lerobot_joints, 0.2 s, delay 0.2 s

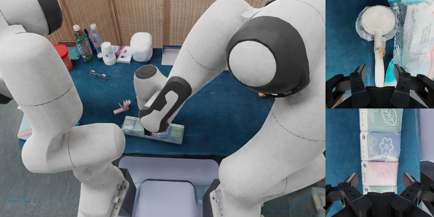R joints 18 10 33 -150 -14 158 114, 251 100 65, 0 0 -100, -100 8 0, 85. L joints 17 13 33 -142 -15 152 116, 287 627 80, -1 0 -100, -99 13 1, 52. Camera -200 -14 854, 57 8 -82, 12 -99 -1
{"right_j1.pos": 18.2, "right_j2.pos": 9.9, "right_j3.pos": 33.3, "right_j4.pos": -150.3, "right_j5.pos": -14.5, "right_j6.pos": 157.9, "right_j7.pos": 114.2, "right_grip.pos": 100, "left_j1.pos": 16.9, "left_j2.pos": 13.4, "left_j3.pos": 33.2, "left_j4.pos": -141.8, "left_j5.pos": -15.3, "left_j6.pos": 151.9, "left_j7.pos": 116.1, "left_grip.pos": 61}

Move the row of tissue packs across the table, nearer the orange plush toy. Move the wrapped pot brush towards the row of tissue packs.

{"right_j1.pos": 19.8, "right_j2.pos": 13.2, "right_j3.pos": 30.5, "right_j4.pos": -149.8, "right_j5.pos": -19.8, "right_j6.pos": 160.1, "right_j7.pos": 118.0, "right_grip.pos": 100, "left_j1.pos": 18.7, "left_j2.pos": 17.0, "left_j3.pos": 30.4, "left_j4.pos": -141.5, "left_j5.pos": -20.3, "left_j6.pos": 154.6, "left_j7.pos": 119.5, "left_grip.pos": 47}
